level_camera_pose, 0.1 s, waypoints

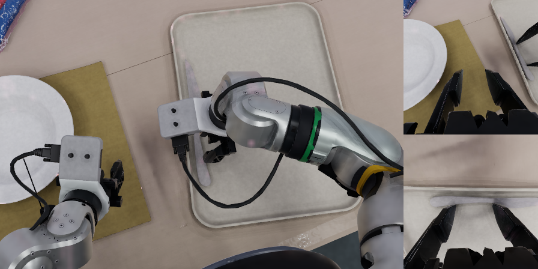R 6 674 221, -26 97 -3, -16 -1 99, 65. L -146 629 166, 5 70 71, 100 0 -7, 40. Camera 689, 0 95 32, 100 0 0
R502668305474597497484499599065 L464657292505570571600500493040

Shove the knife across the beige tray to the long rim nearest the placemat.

R500669305474597496482499598065 L464657291504571570600500494040
